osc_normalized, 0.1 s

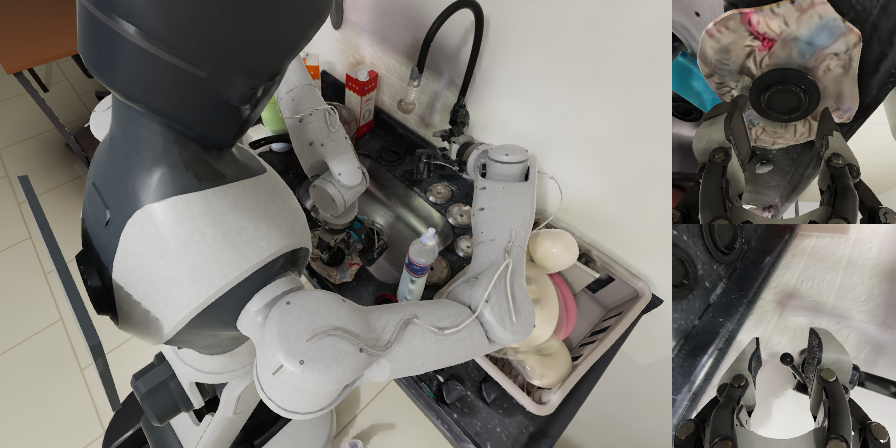R 615 15 180, 34 85 -40, 15 37 92, 38. L 241 4 39, -1 7 -100, -98 -18 0, 52. Camera -55 -353 777, 39 45 -81, 77 -64 1

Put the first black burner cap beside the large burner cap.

[0.000, 0.000, 0.000, 0.000, 0.000, 0.000, 0.37, 0.001, 0.001, -0.017, 0.000, 0.000, 0.000, 0.12]
